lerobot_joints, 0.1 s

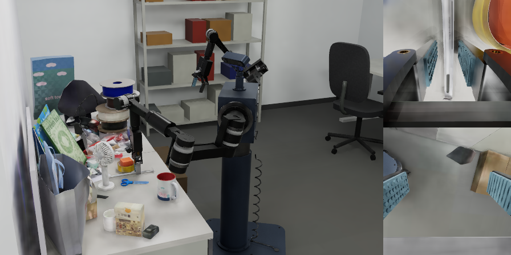R joints 52 0 -108 103 123 -20, 351 -487 204, 29 1 -96, 64 -75 19, 84. L joints -15 42 -82 82 -103 117, 490 339 21, 0 0 -100, 47 -88 0, 25. Torso joints 81. Base. Head 50 37. Camera -105 2112 911, 17 -92 -34, -98 -19 0
{"right_j1.pos": 51.7, "right_j2.pos": 0.1, "right_j3.pos": -107.8, "right_j4.pos": 102.6, "right_j5.pos": 122.8, "right_j6.pos": -20.0, "right_grip.pos": 100, "left_j1.pos": -15.0, "left_j2.pos": 41.8, "left_j3.pos": -81.7, "left_j4.pos": 81.5, "left_j5.pos": -102.6, "left_j6.pos": 117.2, "left_grip.pos": 30, "t1.pos": 81.0, "forward.pos": 0.0, "left.pos": 0.0, "turn_left.pos": 0.0, "pan.pos": 50.3, "tilt.pos": 37.5}

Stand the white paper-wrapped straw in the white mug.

{"right_j1.pos": 51.7, "right_j2.pos": 0.1, "right_j3.pos": -107.8, "right_j4.pos": 102.6, "right_j5.pos": 122.8, "right_j6.pos": -20.0, "right_grip.pos": 100, "left_j1.pos": -14.8, "left_j2.pos": 41.8, "left_j3.pos": -81.6, "left_j4.pos": 81.7, "left_j5.pos": -102.4, "left_j6.pos": 117.2, "left_grip.pos": 33, "t1.pos": 81.0, "forward.pos": 0.0, "left.pos": 0.0, "turn_left.pos": 0.0, "pan.pos": 50.3, "tilt.pos": 37.5}
